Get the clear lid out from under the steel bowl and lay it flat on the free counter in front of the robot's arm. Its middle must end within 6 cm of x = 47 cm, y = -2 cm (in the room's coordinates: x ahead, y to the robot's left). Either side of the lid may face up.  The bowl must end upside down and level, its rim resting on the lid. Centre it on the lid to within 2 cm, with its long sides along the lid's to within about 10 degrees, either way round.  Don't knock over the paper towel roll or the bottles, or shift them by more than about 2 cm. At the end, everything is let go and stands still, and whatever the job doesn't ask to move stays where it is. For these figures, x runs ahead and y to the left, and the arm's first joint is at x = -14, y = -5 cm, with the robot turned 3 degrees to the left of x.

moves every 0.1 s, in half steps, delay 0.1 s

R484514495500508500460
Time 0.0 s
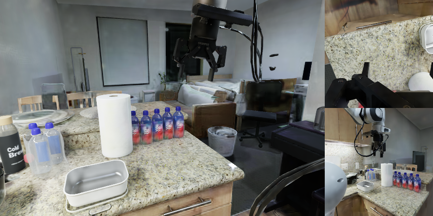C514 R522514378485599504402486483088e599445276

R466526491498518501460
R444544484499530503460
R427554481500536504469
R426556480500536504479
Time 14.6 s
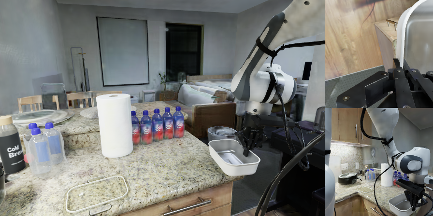C514 R582590405487599500402487487005e590447318

R511526535
R509524534
R509522534
R509522536
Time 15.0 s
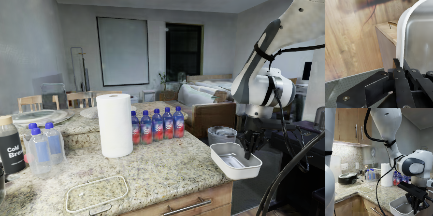C514 R583593405487599498402487486005e590449322

R510522537
R509520538
R506514537
R505510536
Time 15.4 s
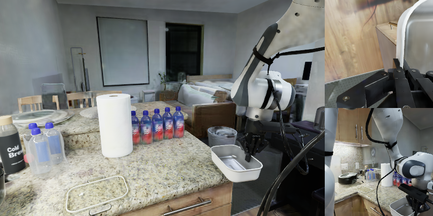C514 R584596406487599498402487486005e590449324

R503506537
R502504535
R502502535
R504502534
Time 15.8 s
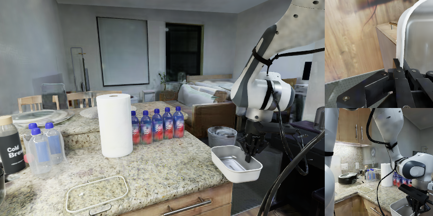C514 R584597406487599498402487486005e589450325

R502504530
R501506520
R498506510
R499504503
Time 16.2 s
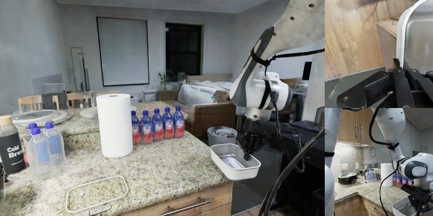C514 R585597410487599499402487486005e589451327

hold
R500500496
R500500496
R500500496
R500500496
R500500496
R500500496
R500500496
R500500496
R500500496500500500537
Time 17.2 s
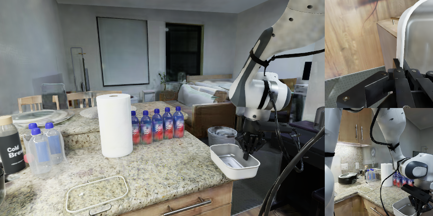C514 R585597411487599499402487485005e589451328

R500500496500500500537
R504474495500500500536
R508450498500500500526
R497410495499504498517
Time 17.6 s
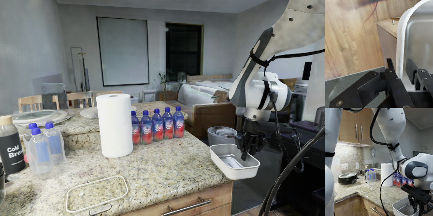C514 R585597411487599499402487485030e589451327

R491376487497508499508
R464390474496516497500
R440418463496522497500
R421454453495524496500
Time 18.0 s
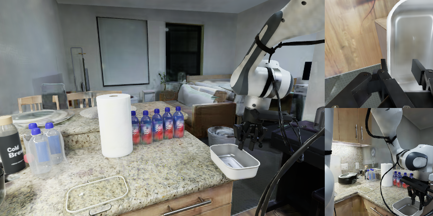C514 R582584411486599501402486489042e591448319

R411482445495526494500
R409492446494526492500
R413494450496528493500
R415492458498528492500
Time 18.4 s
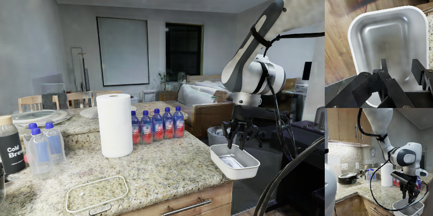C514 R567582405487599499401487501042e589446313

R419492461501528493500
R417490462501528493500
R417490462501528493500
R418490464501528493500
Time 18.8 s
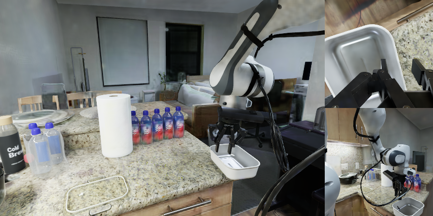C514 R553582399488599499402488514042e587445311

R418490464501528493500
R418492464501528493500
R416492465503528492500
R417494466503528494500
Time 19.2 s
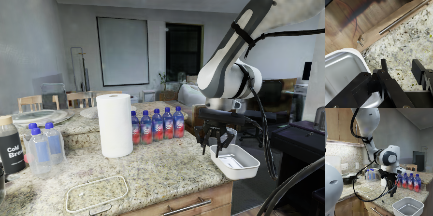C514 R540582393490599499404490526042e585445309

R415494467502528495500
R415496470502528495500
R414498473501530493500
R409498477501530493500
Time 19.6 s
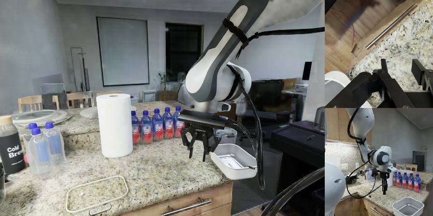C514 R527582387491600500408492538042e582446308

R406500479501528493500
R404502480499528494500
R404504480499528494500
R404504480499528494500
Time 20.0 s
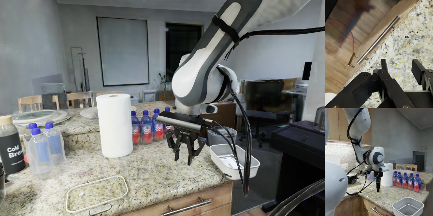C514 R513582381492600501414493550042e579446309

R403504478499528494500
R403502478498530492500
R405502477498530492500
R407502476498530492500
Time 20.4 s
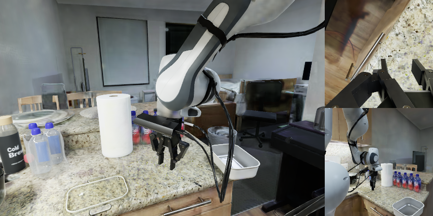C514 R499582376493600502421493561042e574448312

R407502476497528490500
R408504475497528490500
R407504476497528490500
R407504476497530490500
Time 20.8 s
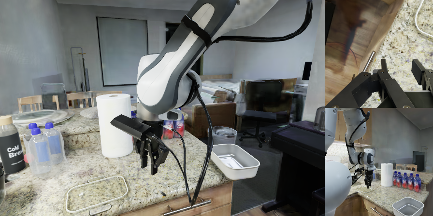C514 R485582371493600502429494570042e569450315

R407504476496530488500
R405504477498530488500
R406504479499528489500
R406504479499528489500
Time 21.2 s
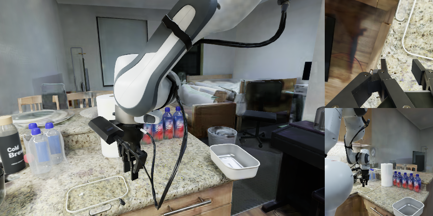C514 R471583365495600500439497579042e562454318

R412506483499528489500
R435504491501522488500
R444504495502520490500
R453504500503518489500
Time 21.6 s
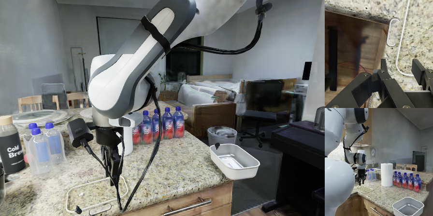C514 R459583360496600499448499585042e556458320

R458502502503516489500
R462502501503514489500
R471502504503514489500
R476502506504512491500
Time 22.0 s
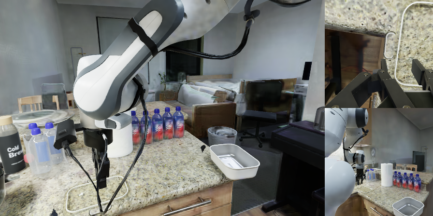C514 R452583358496600498453500588042e552461321

R481502507504510491500
R484502508506510490500
R484500508506510490500
R484500508506510490500
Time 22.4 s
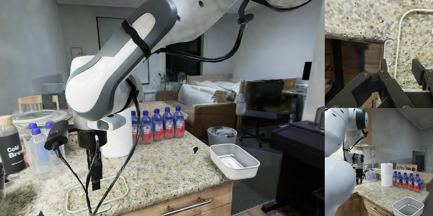C514 R449584357496600498456500590042e550462322

R488500508504508491500
R497500511504506491500
R500500513504506491500
R503500514506506490500
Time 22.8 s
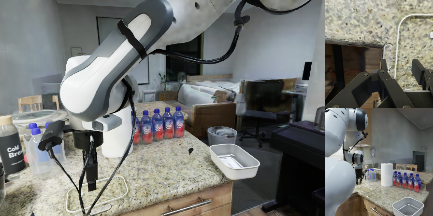C514 R447584357497600498457501590042e549463322

R504500512506506490500
R504500512506504490500
R502500508505504493500
R498500505
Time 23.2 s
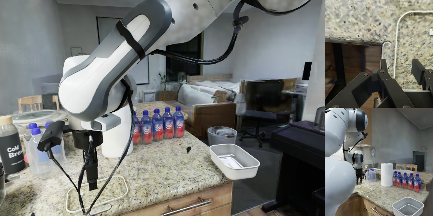C514 R447584358499600499458500591042e548464322

hold
hold
hold
hold
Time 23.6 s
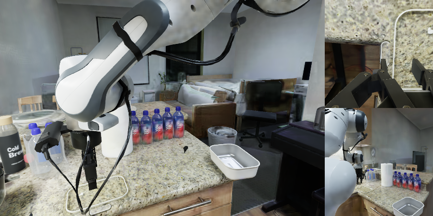C514 R447584358501600501459500591042e547464322

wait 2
R517524507
R532548513
R543570518
R538566516
R535562516
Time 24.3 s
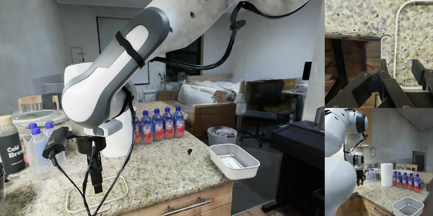C514 R451589360503600500460501592042e546465323

R530552514499496507500
R526542511499496507500
R523536510499494507500
R521530510499494507500
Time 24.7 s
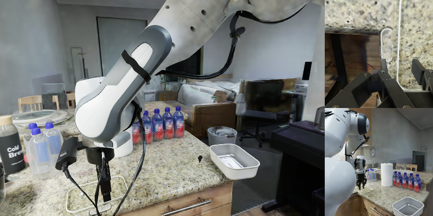C514 R455597362504600500462502592042e545467325

R517524507501494506500
R514520506501494506500
R512518505501494506500
R512518505499494507500
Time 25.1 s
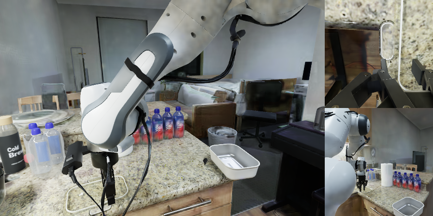C514 R457601363504600500462502592042e545468326

R513520507499494507500
R512516505499494507500
R509512504501494506500
R505506502501494506500
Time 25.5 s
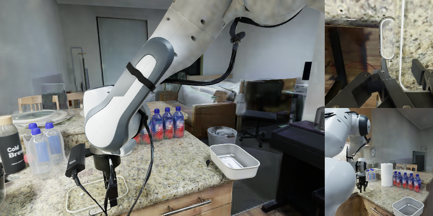C514 R458603364504600500462502592042e545469327

R503504501501494506500
R503502501499494507500
R503502501499494507500
R504502500501494506500
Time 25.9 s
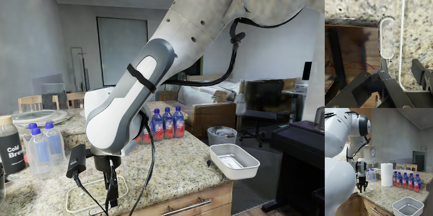C514 R458604364503600500461501592042e545469327

R504500500
R504498498
R504498498
R504498498
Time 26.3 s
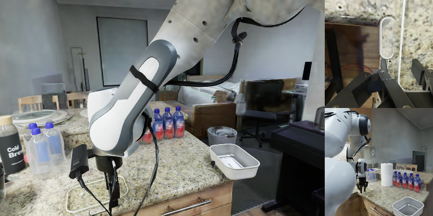C514 R458604364501600501459500591042e545468327

R504498498
R504498498
R504498498
R504498498499502498460
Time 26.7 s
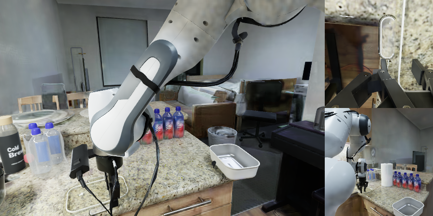C514 R459604364500600501459500591042e546468327

R503498496499502498460
R503498496499502498461
R502500495499500498471
R500500496499500498480
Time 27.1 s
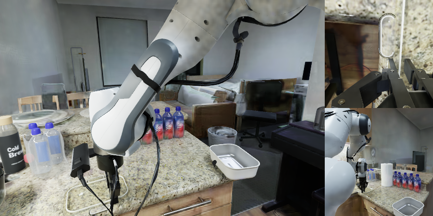C514 R459604364500600501459499591017e546468327

R499502498499502498484
R499502498499502498485
R499502498499502498485
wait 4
R500476500
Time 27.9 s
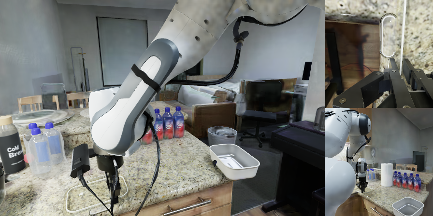C514 R459604364501600501459500591015e546468327

R502450504
R520442526498492501490
R536436547499482503490
R548440563500474504490
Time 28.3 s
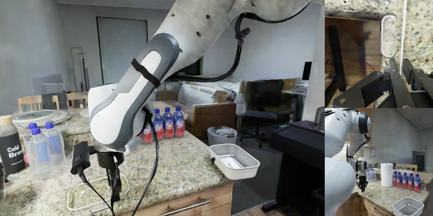C514 R461600365503600500458501591016e548466327

R562458572500468504490
R568472571500464504490
R571482567498462505490
R551486546499470507490
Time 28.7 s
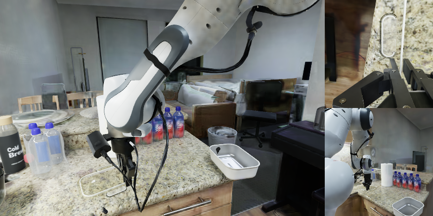C514 R470596376504600500446502584016e553463328

R549486547501470506490
R549484551502468508490
R554484560502464508490
R542484550502470508490
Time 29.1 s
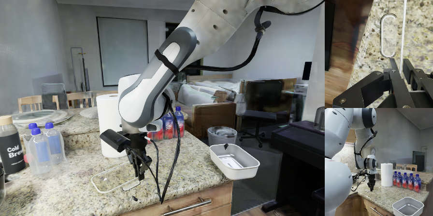C514 R479596383504600499435504576016e557462331

R545484556502470508490
R547486559503466510490
R555486566505462509490
R541486553505470509490
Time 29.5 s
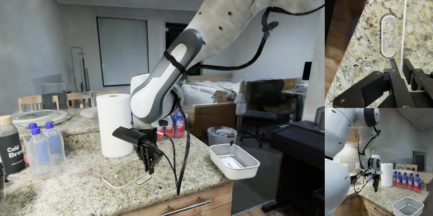C514 R487596391504600498425504566016e560462333

R543486557505470509490
R545486560505468509490
R553486567505462509490
R541486558505470509490
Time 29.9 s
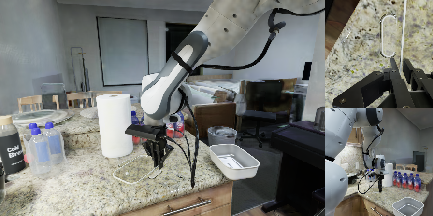C514 R495596399504600498417505556016e564462336

R543486561506470508490
R545488565506466508490
R549488573506462508490
R537488562506470508490
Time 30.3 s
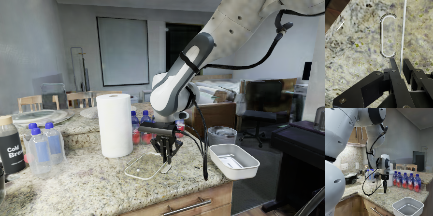C514 R503596406503600497410504544016e567462338

R539488570505470506490
R540490574505466506490
R548492583505462506490
R536494569505470506490
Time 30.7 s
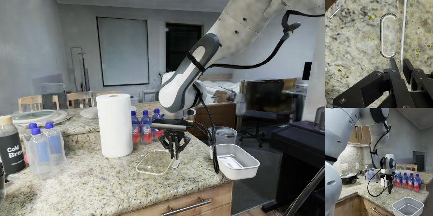C514 R511595414502600498405503531016e571462340

R540498574505468504490e515514524
R542498577505466504490e514516527
R549498585504462503490
R538498573504470503490
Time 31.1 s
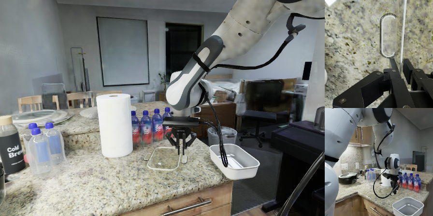C514 R519595422502600499402502518016e574463343

R543498574504470503490
R548500579504466503490
R557500588504462503490
R546498575504470503490
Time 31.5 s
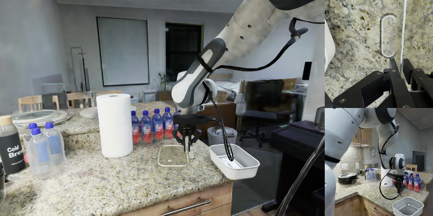C514 R526595430501600499400501504016e576465346

R544508572504474503490
R537514567503476501490
R532518562504476500490
R529518559504478500490
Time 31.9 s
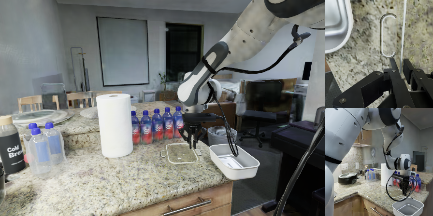C514 R533596437500600498400500494016e579467349

R525520552504484500490
R519520546504488500490
R517518541506490499490
R513516538506490499490
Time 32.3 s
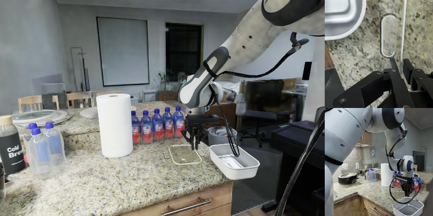C514 R536600441500600498401500489016e580470353

R513516538506492499490
R513514538507492501490
R516516539509492500490
R513512538509492500490
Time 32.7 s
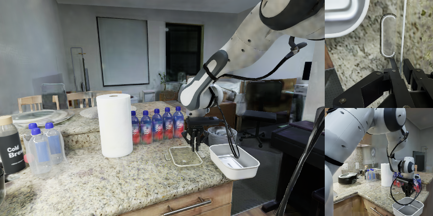C514 R537602442500600497401500489016e580472354

R510508537509492500490
R508504537509492500490
R508504537509492500490
R508504537509492500490
